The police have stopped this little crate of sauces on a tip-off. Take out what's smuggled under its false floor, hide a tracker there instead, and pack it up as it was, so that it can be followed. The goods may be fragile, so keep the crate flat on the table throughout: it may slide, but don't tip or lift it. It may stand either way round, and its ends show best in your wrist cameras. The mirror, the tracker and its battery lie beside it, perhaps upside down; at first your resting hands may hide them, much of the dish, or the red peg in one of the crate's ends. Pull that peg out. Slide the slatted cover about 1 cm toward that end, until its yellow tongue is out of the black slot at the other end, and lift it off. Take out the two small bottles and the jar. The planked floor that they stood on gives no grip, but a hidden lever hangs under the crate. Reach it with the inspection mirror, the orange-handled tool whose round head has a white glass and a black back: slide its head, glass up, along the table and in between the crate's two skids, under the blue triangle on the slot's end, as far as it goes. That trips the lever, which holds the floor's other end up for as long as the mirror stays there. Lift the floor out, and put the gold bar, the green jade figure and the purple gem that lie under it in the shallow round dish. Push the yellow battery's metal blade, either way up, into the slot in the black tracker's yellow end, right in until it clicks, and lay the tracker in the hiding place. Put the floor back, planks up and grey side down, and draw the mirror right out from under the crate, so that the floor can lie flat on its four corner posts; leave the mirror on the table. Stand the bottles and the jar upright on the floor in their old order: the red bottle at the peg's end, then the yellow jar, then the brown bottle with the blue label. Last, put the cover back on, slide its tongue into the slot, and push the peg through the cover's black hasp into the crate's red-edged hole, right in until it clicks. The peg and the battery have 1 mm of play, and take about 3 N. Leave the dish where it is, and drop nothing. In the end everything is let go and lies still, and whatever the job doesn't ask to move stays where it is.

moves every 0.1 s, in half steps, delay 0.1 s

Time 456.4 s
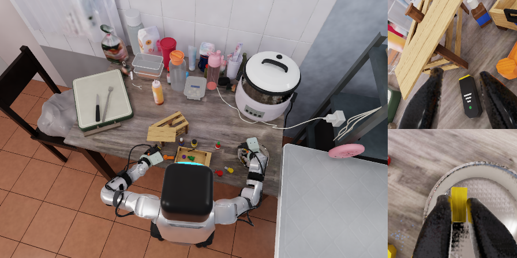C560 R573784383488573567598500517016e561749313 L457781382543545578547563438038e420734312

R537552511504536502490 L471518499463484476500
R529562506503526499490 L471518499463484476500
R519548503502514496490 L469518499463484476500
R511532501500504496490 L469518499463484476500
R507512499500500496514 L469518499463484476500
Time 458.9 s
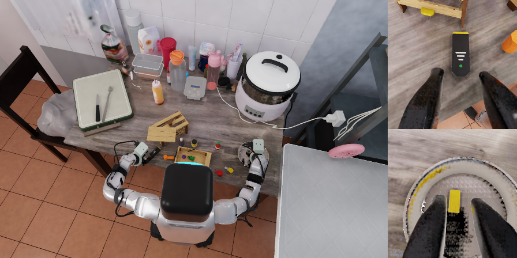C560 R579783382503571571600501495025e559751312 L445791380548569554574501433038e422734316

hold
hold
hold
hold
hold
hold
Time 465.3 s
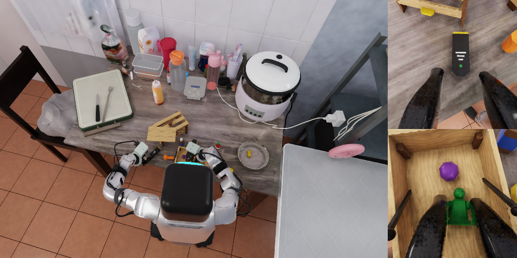C560 R497793376443578525540501592023e542752326 L445791380548569554574501433038e422734316

R500504496498500499491
R502478496
R502454496
R505434496
R505426496
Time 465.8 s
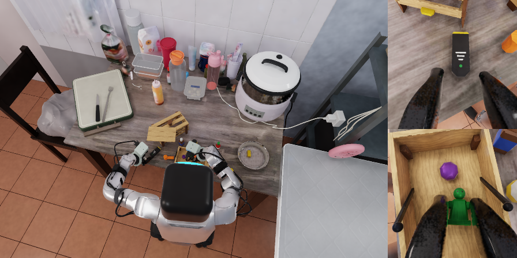C560 R498791376445580524540500592023e542751327 L445791380548569554574501433038e422734316

R502448496
R497472496
R496488498
R497490501
R499490502
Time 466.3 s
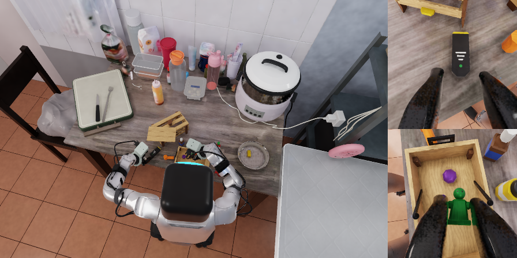C560 R498783376445580525540500592023e544748328 L445791380548569554574501433038e422734316

R499492502
R499492502
R499494502
R499496502
hold
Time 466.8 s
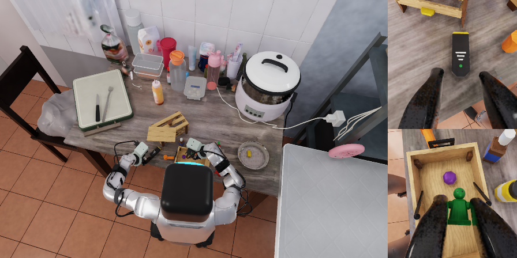C560 R498782376444579524540500592023e544748328 L445791380548569554574501433038e422734316

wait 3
R531502501502510501490
R561502500502522501490
R577502500503530499490
R576498502502530501490
R578498502502530501490
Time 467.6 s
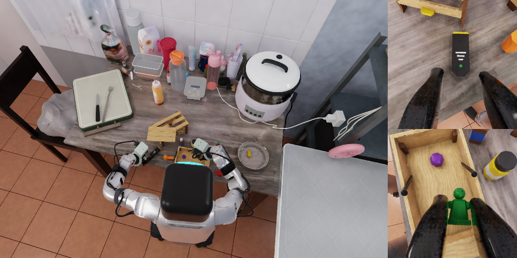C560 R508782376447579532551500586023e550749324 L445791380548569554574501433038e422734316

R578498502502530501490
R579498501504532500490
R583498501504532500490
R580500502503532499490
R580498502502532501490
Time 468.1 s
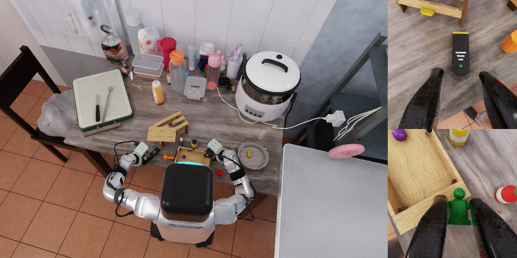C560 R526782376456578544570498572023e556751317 L445791380548569554574501433038e422734316

R583502501502532501490
R584502499503532499490
R584502499503532499490
R589502499503534499490
R588504501502532501490
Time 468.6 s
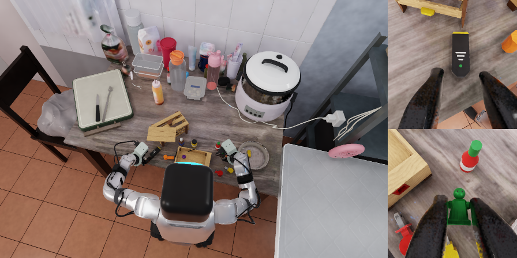C560 R543782376467577554584498554023e560751311 L445791380548569554574501433038e422734316

R589506499502532501490
R590510497500532500490
R588510496501532498490
R588514496501532498490
R591518494501534498490
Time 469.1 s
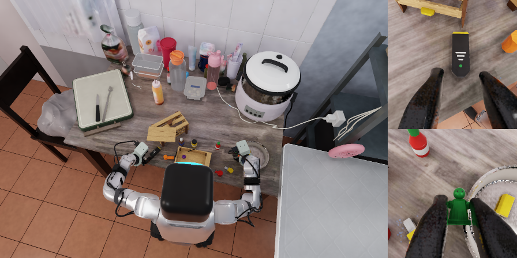C560 R558782377478576561594498535023e562751308 L445791380548569554574501433038e422734316

R593522495499534497490
R593526495499534497490
R592532492499532497490
R594532493499532497490
R573546493499526497490
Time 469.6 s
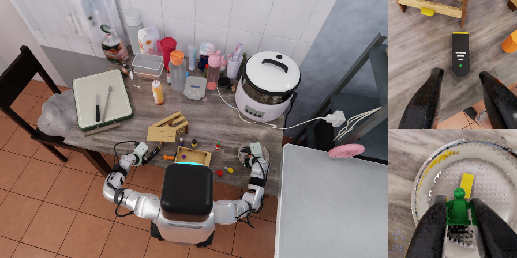C560 R577787377493575566599500510023e562751308 L445791380548569554574501433038e422734316

R557560494497520496490
R534552491497510496490
R518534491496504495490
R509518491496500495514
R505512494496500495508
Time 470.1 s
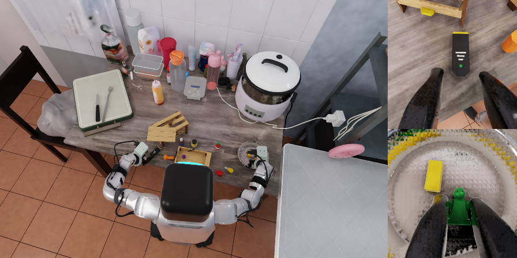C560 R586795377500574567600500499024e561750311 L445791380548569554574501433038e422734316

R505508494
R504508493
R502460483
R501414471
R499422477
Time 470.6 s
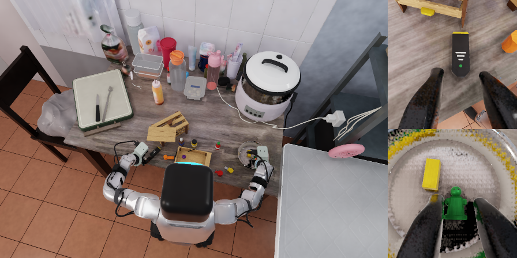C560 R587792375502575566600498499031e562750310 L445791380548569554574501433038e422734316

R493458492
R494496495
R501502494
R502500496
R503502495
